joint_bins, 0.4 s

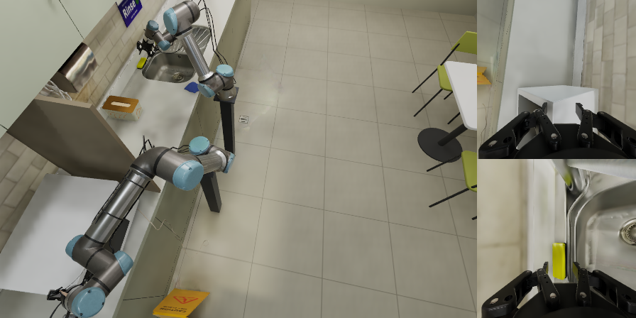R joints 59 -59 103 -162 -73 -118, 714 -497 82, 53 1 -85, -85 -1 -53, 58. L joints 164 -52 60 -119 -130 149, 267 1079 296, 70 8 -71, 71 9 70, 67. Camera -353 928 1293, 10 -47 -87, -98 -21 0

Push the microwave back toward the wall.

128 128 128 128 128 128 169 128 129 126 128 128 130 192
